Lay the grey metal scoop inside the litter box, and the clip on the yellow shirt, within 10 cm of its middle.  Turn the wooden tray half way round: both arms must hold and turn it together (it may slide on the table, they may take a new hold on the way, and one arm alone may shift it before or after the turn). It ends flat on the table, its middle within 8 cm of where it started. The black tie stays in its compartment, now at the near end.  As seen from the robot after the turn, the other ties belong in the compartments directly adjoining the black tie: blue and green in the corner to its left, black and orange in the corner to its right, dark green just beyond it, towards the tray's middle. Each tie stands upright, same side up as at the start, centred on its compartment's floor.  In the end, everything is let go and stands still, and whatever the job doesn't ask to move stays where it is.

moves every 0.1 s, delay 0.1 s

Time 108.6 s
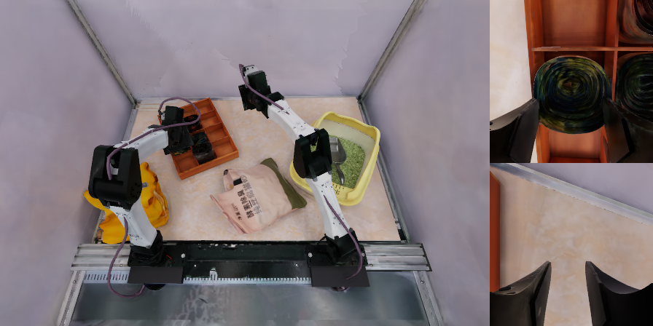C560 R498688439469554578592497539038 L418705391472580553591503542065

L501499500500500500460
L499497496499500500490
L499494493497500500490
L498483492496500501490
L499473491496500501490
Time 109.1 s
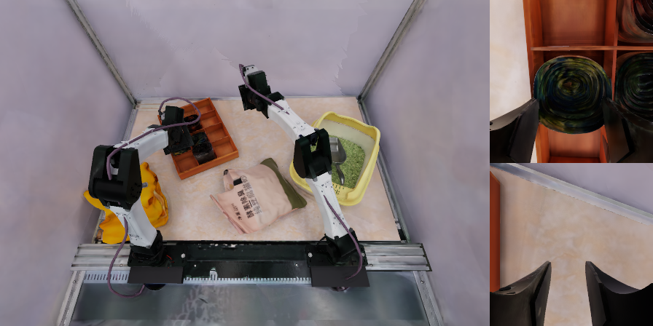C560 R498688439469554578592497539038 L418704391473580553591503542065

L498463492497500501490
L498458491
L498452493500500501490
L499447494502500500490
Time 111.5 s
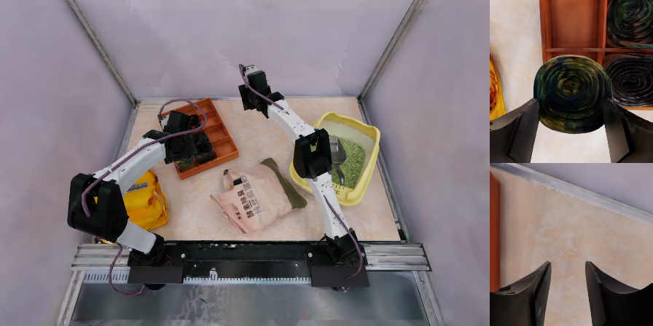C560 R498688439469554578592497539038 L427689372472579554591503542065

hold
L501502502
L501504504501501499490
L502508505
L502513505502500499490
L502519504
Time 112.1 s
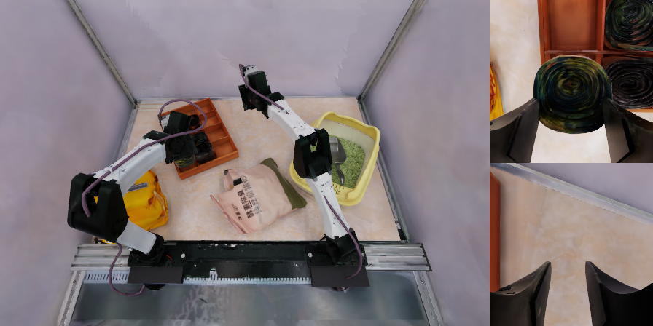C560 R498688439469554578592497539038 L427690373472579555591502542065

L502523504
L501526504
L501527504
L501527502498501500490
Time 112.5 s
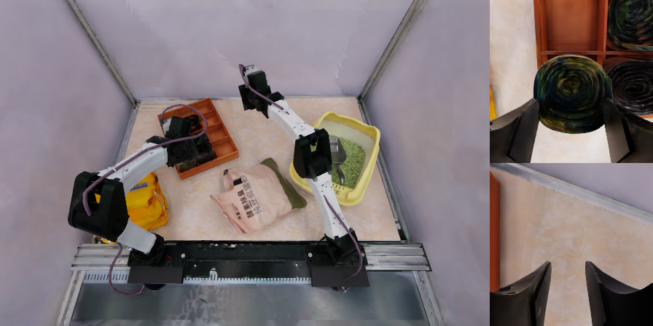C560 R498688439469554578592497539038 L427695373472578556591501542065

L501524501
L500519501498501501490
L500516499497501501490
L500512499497501501490
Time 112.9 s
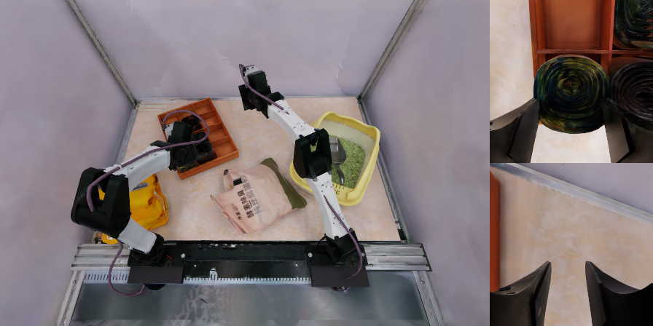C560 R498688439469554578592497539038 L427701372472578556591502542065

L500509499
L500508499
L500508499
L500508499
L500508499
L500507499
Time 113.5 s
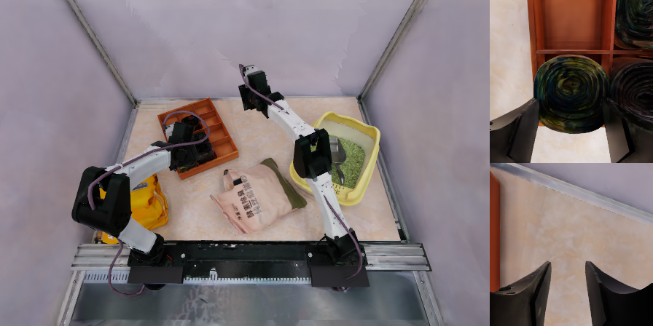C560 R498688439469554578592497539038 L427702372472579555590502542065

L500505499
hold
hold
hold
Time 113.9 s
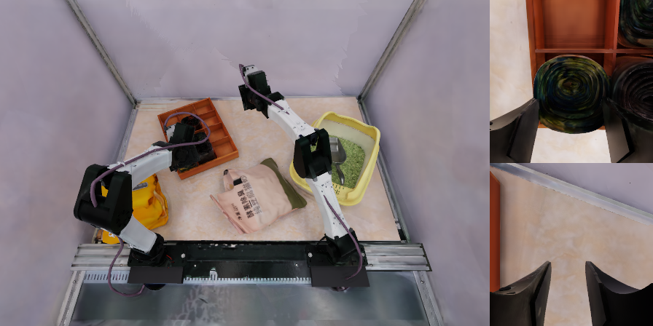C560 R498688439469554578592497539038 L427703372472579554590503542065

L500500500500500500514
L500500500500500500513
L500500500500500500513
hold
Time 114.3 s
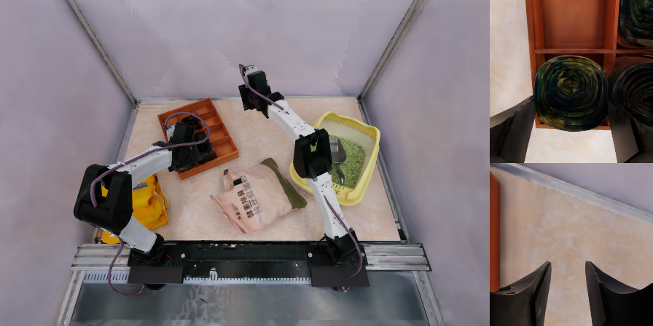C560 R498688439469554578592497539038 L427703372472579554591503542076

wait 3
L499496495497500500500
L498492490495500501500
L498478491495500501500
L499462495497500500500
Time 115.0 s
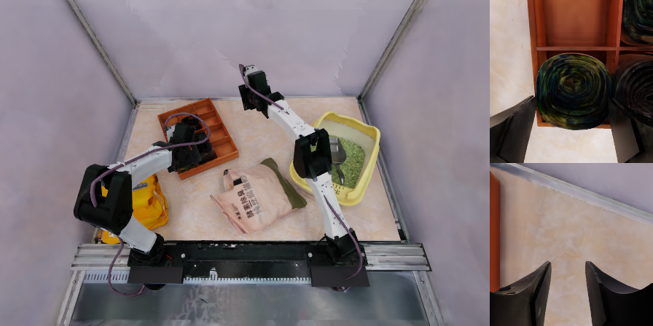C560 R498688439469554578592497539038 L426704371471581552591505542077

L501449520
L501444541
L502459563501500499506
L497483574497500500506
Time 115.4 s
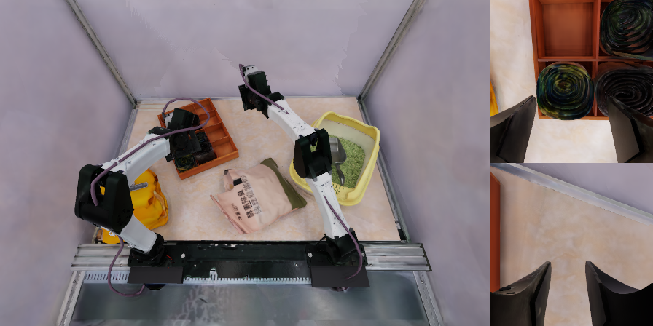C560 R498688439469554578592497539038 L428690380472579554591504542078

L494502575493500500508
L494505576493500500500
L496501570497500499505
L497499562
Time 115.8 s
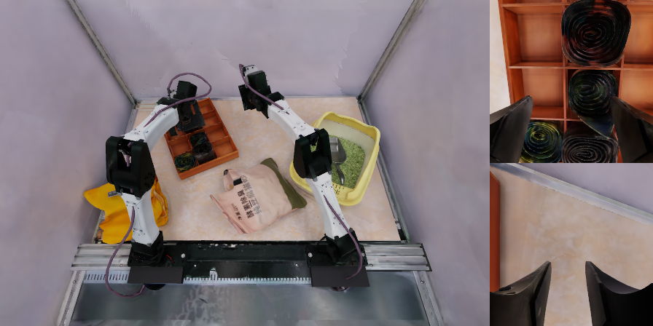C560 R498688439469554578592497539038 L428690407471580552590505543086

L497502541500500498500
L496505527
L494504508
L494498504
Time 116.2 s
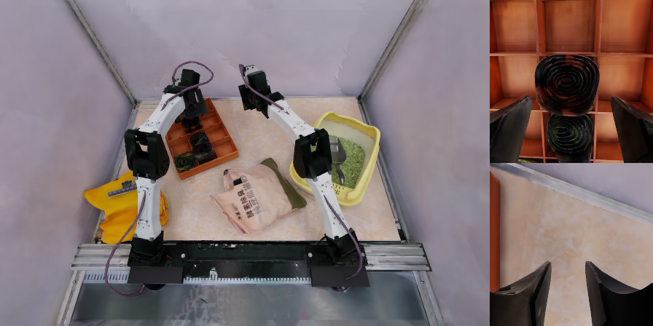C560 R498688439469554578592497539038 L429692422471579554590505542088

L494494501
L495492501
L495493501
L494493501
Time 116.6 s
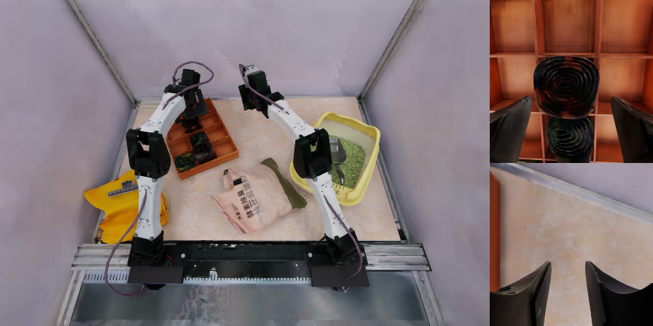C560 R498688439469554578592497539038 L429693422471580553591505542088

L495494501
L496496501
hold
hold
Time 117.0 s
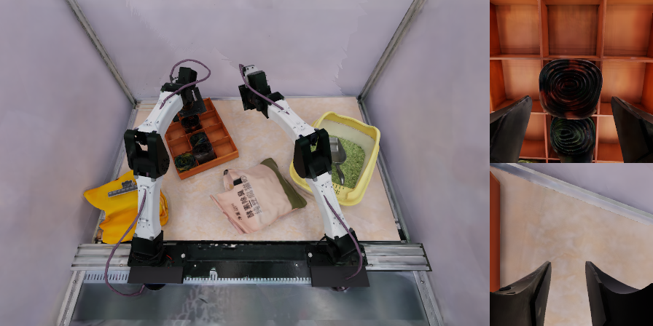C560 R498688439469554578592497539038 L427691423472580553590504543088

L502500500
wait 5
L500504504503501500500
L498508509505501499500
L496518508505501499500
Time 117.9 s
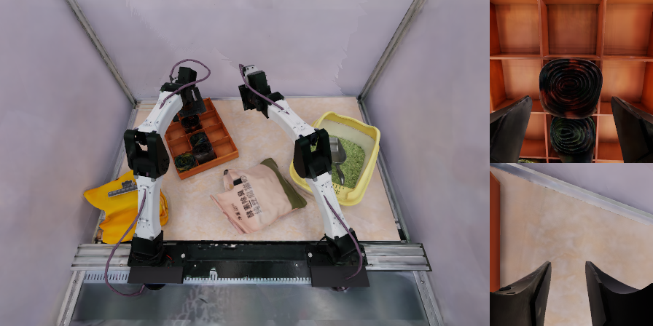C560 R498688439469554578592497539038 L427692423472580553590503543088

L495522505503500499500
L494519503
L494513503503499500500
L495510501
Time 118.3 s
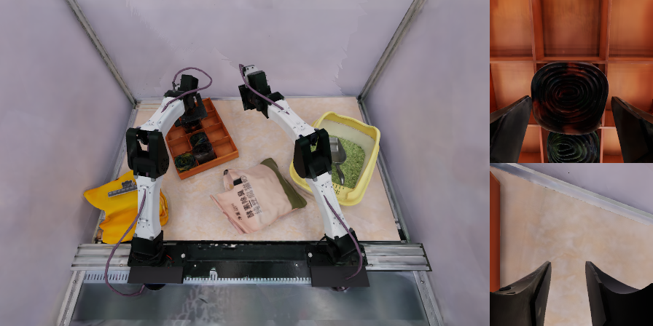C560 R498688439469554578592497539038 L427700423473580553591504542088

L495507499501500500500
L495503499
L495498499
L495498500
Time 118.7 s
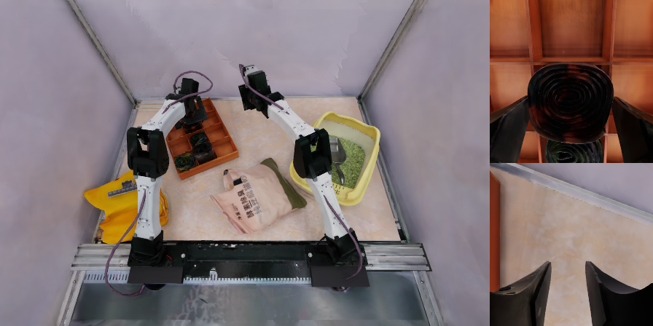C560 R498688439469554578592497539038 L427703423473580553591504541088

L495498499
L495498499
L495498499
L496497499
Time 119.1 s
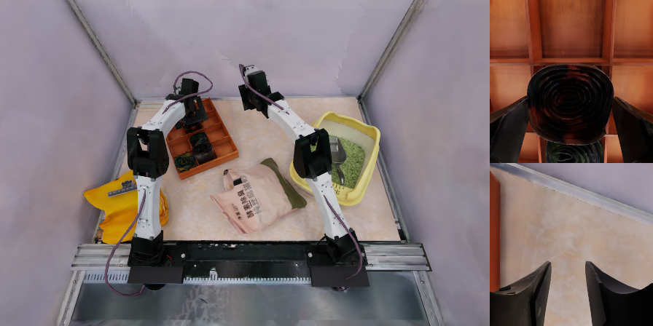C560 R498688439469554578592497539038 L427704423473581553591504541088

L498494500
L499494499
L499494499
L499494499
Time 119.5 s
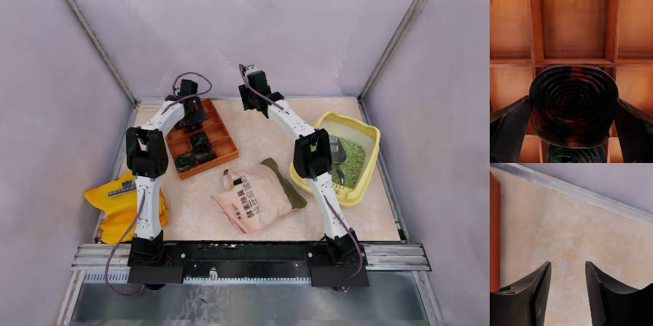C560 R498688439469554578592497539038 L426705423473580553591503542088

L499494500
L500495500
L501496500
L500498500
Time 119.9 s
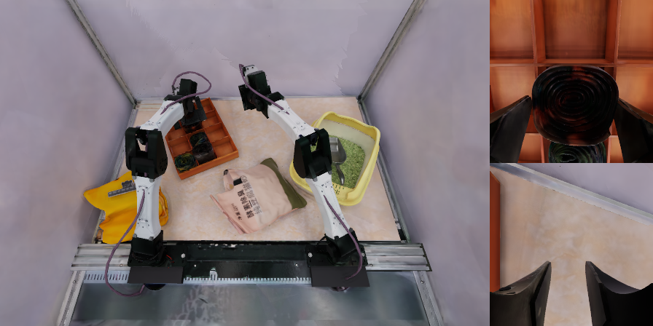C560 R498688439469554578592497539038 L426703423473580553591503542088

hold
hold
hold
L500500500500500500460
L500500500500500500460
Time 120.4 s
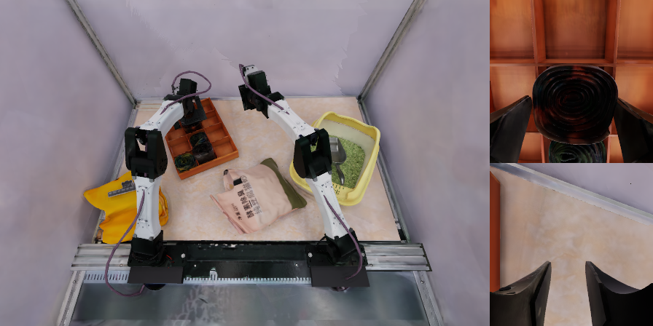C560 R498688439469554578592497539038 L426703423473580554591503542082

L500500500500500500460
L500500500500500500460
L500500500500500500460
L500500500500500500460
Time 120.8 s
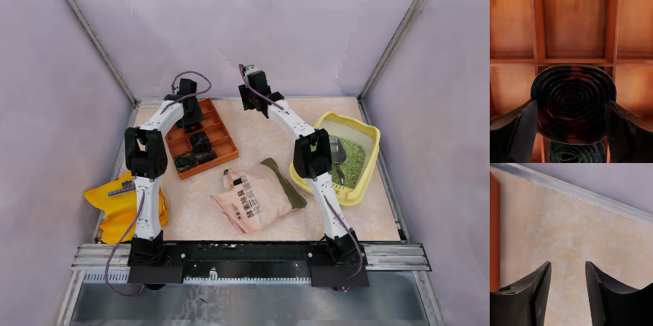C560 R498688439469554578592497539038 L426703423473580554591503542066

L500497497498500501490
L499494493496500501490
L499483492496500501490
L498473492496500501490
L498465494497499502490
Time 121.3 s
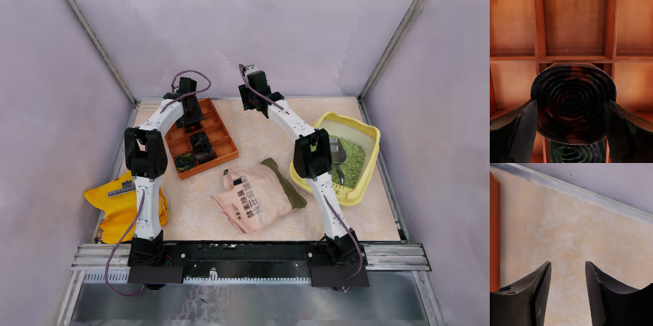C560 R498688439469554578592497539038 L426701422474581552591503541066

L497461494498499502490
L498462494497499502490
L498467494497499502490
L514478494497499502490
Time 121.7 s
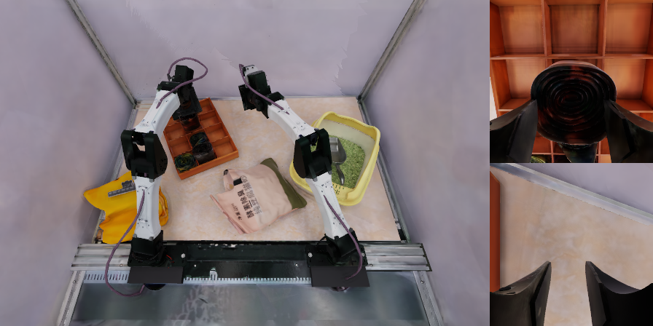C560 R498688439469554578592497539038 L426686422474580554591502541066

L529497494495499502490
L546518490493499502490
L559530487493499502490
L563531483495499501490
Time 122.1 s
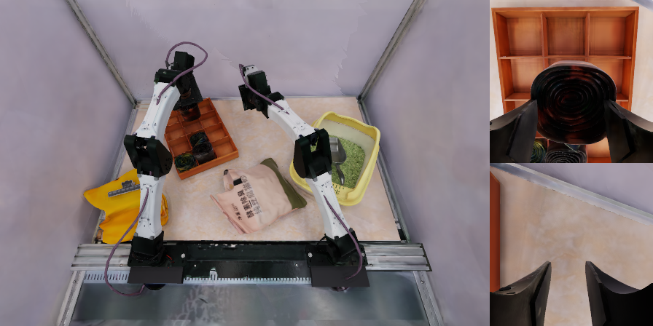C560 R498688439469554578592497539038 L432676422474578556591501541066

L559522486499498500490
L549517486503496500490
L541518483503495499490
L533517470502495500490
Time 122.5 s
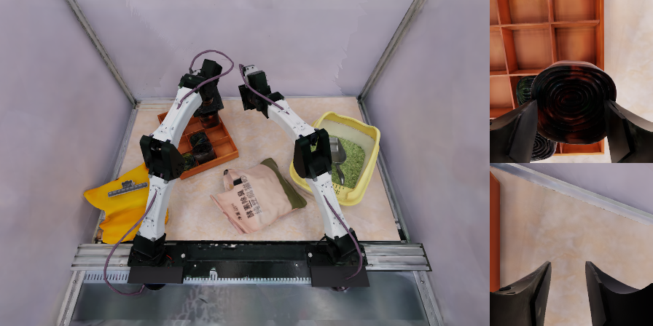C560 R498688439469554578592497539038 L451681416475580554593503538066

L530503465506495498490
L527493462508495498490
L528491463509496498490
L525498472508496498490
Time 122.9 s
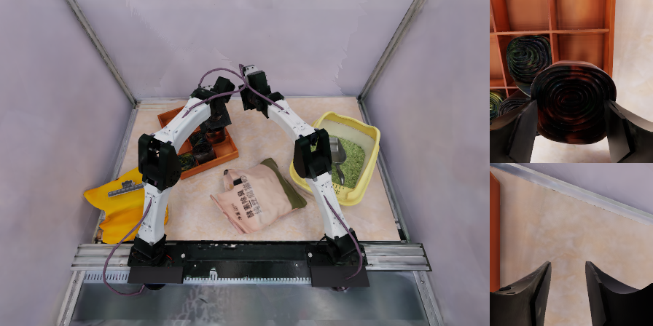C560 R498688439469554578592497539038 L458686401473582551592506539066

L519509476505496499490
L512514484503496500490
L507513489502496501490
L505506496503496500490
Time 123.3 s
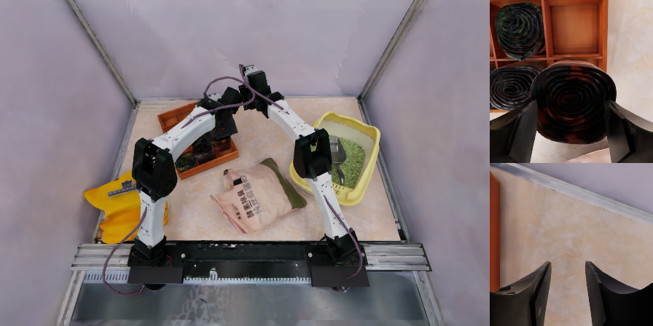C560 R498688439469554578592497539038 L463687392473581552592505539066

L504501500504497500490
L504498502504497500490
L504499501504498500490
L504500501503498501490
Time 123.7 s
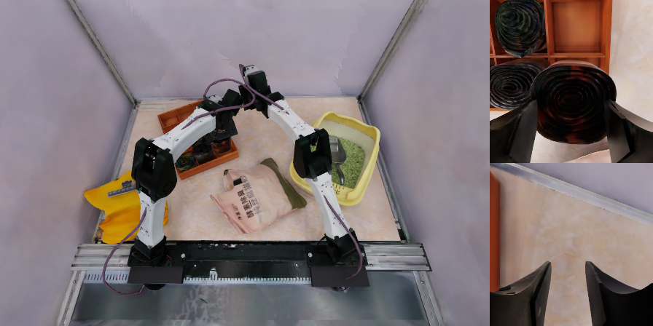C560 R498688439469554578592497539038 L463688392473581552591505541066

L504500501503498501490
L503500501
L503501501
hold
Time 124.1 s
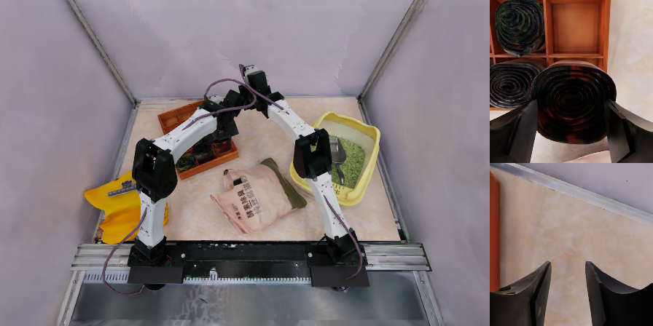C560 R498688439469554578592497539038 L464688392472580553591504542066

L499502500
L499503500
L499503499
L500503499
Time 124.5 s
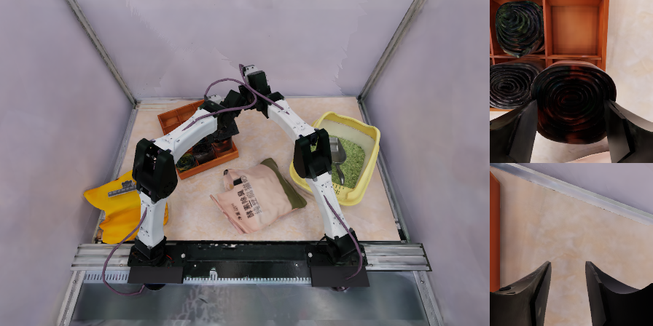C560 R498688439469554578592497539038 L464687392471579554590504543066

L500503499
L500502499
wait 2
L502503501
L504505502500501499490
L505510503501501499490
L506515504
L505520503501500499490
L505522504
L504526504
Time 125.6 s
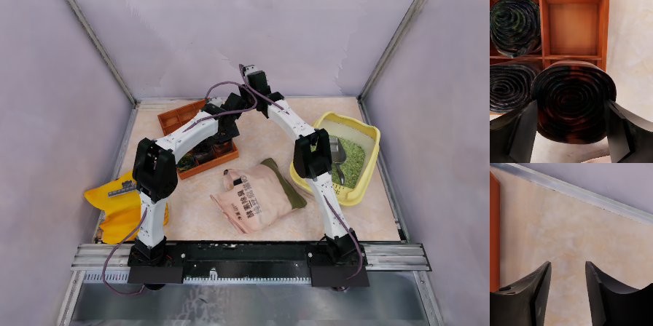C560 R498688439469554578592497539038 L465691392472579555590503543066

L504529503
L503528502
L502527502500500500490
L502522501499500500490
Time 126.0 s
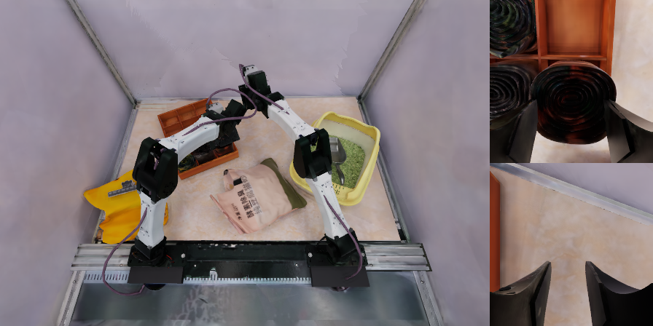C560 R498688439469554578592497539038 L464698392472579555590503543066

L502517501
L502515501
L501514500
L501512500
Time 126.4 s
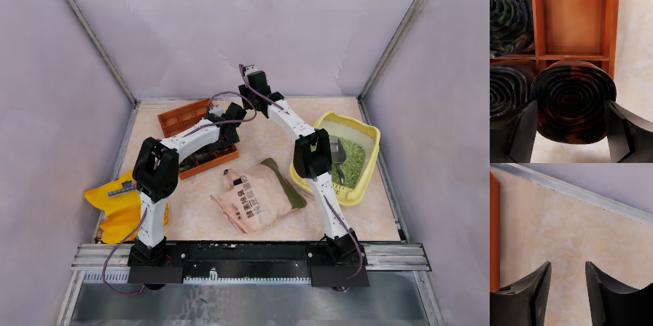C560 R498688439469554578592497539038 L464700392472579555590502543066

L501511500
L501512500
L501511500
L501511500
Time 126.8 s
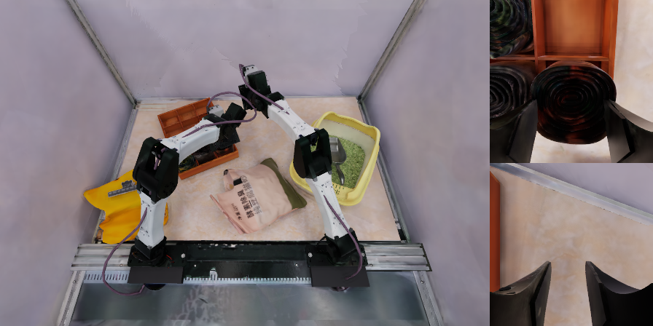C560 R498688439469554578592497539038 L465700392472579555590502543066

L500508499
L501504500
L501500500
hold
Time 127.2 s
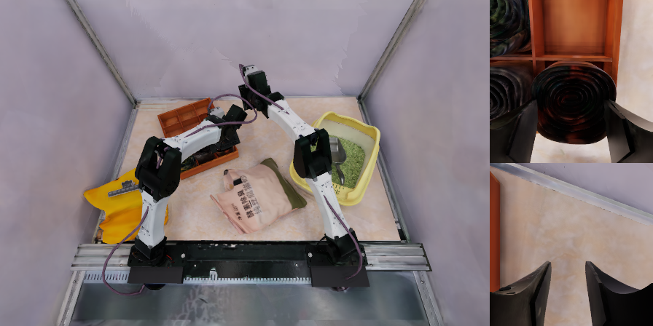C560 R498688439469554578592497539038 L464703392471579554590504543066

hold
L501499500499501500514
L501499500499501500513
L501499500499501500512
hold
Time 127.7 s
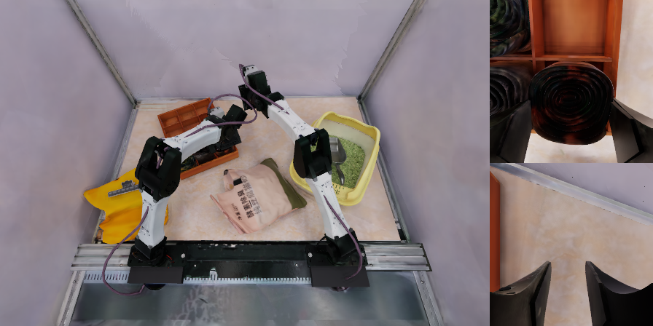C560 R498688439469554578592497539038 L464703392471579554590504543077

hold
hold
hold
L499495497498500501500
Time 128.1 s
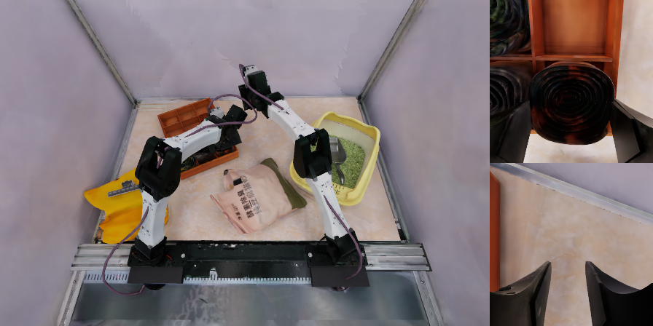C560 R498688439469554578592497539038 L464703392471579554590504543077

L497491495497500502500
L496481494497500502500
L495474493497500502500
L495462493
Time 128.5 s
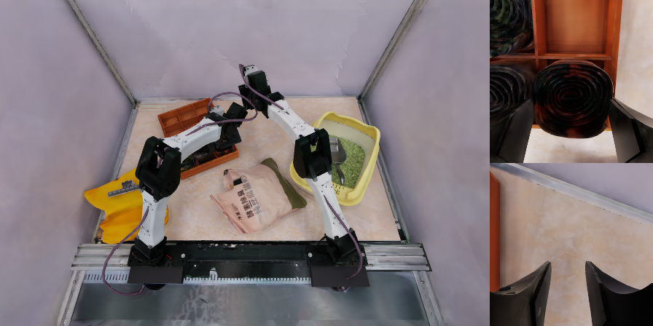C560 R498688439469554578592497539038 L464700391471580552590505543077

L495452493
L486442489
L476436484
L471439481500500500500
